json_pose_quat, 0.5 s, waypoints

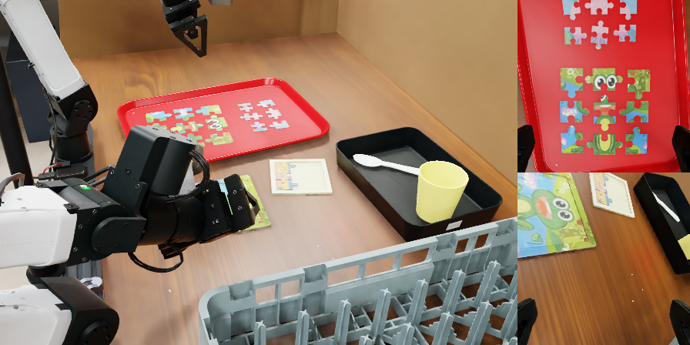R 211 -95 109, 64 52 -56, 76 -35 54, 93. L 261 341 193, 33 -1 -94, -1 -100 1, 93. Camera 101 -631 570, 23 78 -58, 96 -28 0
{"right": {"position": [0.211, -0.095, 0.109], "rotation": [0.007, 0.677, 0.568, 0.467], "gripper": 0.093}, "left": {"position": [0.261, 0.341, 0.193], "rotation": [0.004, 0.986, -0.007, 0.166], "gripper": 0.093}}

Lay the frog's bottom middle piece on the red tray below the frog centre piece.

{"done": true}
